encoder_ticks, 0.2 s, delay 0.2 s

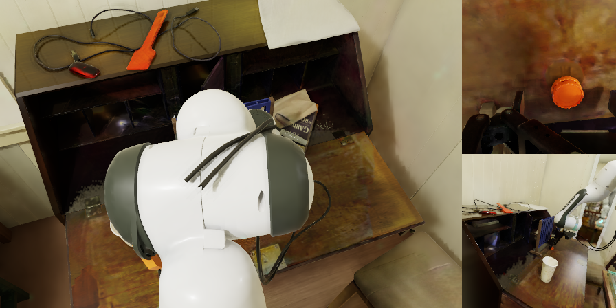R joints -4 21 -17 -134 34 166 -41, 512 -229 17, 23 -4 -97, 18 98 0, 88. Camera -4 4 908, 55 -20 -81, -34 -94 0
1999,2286,1857,519,2432,3937,1582,88

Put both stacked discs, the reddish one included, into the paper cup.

1998,2283,1858,518,2432,3939,1581,83
